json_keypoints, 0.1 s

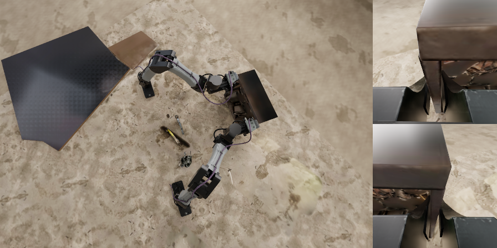R 532 -128 208, 100 1 -2, 1 -100 2, 12. L 536 143 200, 100 2 -5, 2 -100 -5, 16. Camera 106 -180 1070, 7 20 -98, 95 -32 0
{"right": {"points": [412.2, -129.0, 211.0, 532.0, -112.0, 208.0, 532.3, -144.1, 208.7]}, "left": {"points": [415.9, 140.8, 206.0, 536.1, 125.4, 199.4, 535.3, 161.5, 201.2]}}

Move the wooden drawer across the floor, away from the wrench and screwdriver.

{"right": {"points": [414.1, -129.3, 180.3, 534.1, -118.2, 180.4, 534.2, -138.2, 180.6]}, "left": {"points": [416.8, 141.0, 178.7, 536.9, 132.5, 179.1, 536.6, 152.5, 179.4]}}
